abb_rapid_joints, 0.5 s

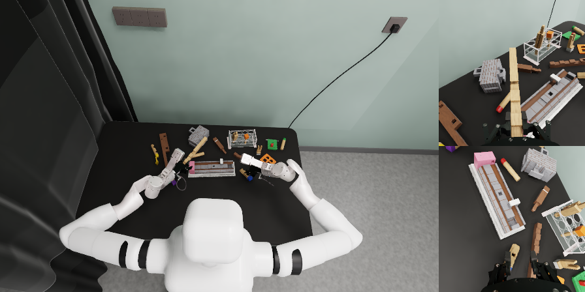R joints 48 65 -54 -111 27 35 38, 469 -163 167, 46 52 -72, 89 -31 34, 30. L joints -34 66 57 -121 -63 23 20, 481 146 172, 78 -42 -47, -53 -84 -12, 16. Camera -137 -11 1309, 53 0 -85, 3 -100 3
T_ROB_R: MoveAbsJ [48.0,64.6,-53.8,-110.6,26.6,35.0,37.6], vmax, fine, tool0;
T_ROB_R: g_MoveTo 30.1;
T_ROB_L: MoveAbsJ [-34.4,65.6,56.5,-121.1,-62.7,23.3,19.8], vmax, fine, tool0;
T_ROB_L: g_MoveTo 15.9;

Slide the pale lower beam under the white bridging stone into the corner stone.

T_ROB_R: MoveAbsJ [57.2,59.1,-59.1,-107.3,17.4,36.3,48.5], vmax, fine, tool0;
T_ROB_R: g_MoveTo 29.9;
T_ROB_L: MoveAbsJ [-35.9,69.0,57.1,-128.2,-60.1,26.0,15.5], vmax, fine, tool0;
T_ROB_L: g_MoveTo 0.0;
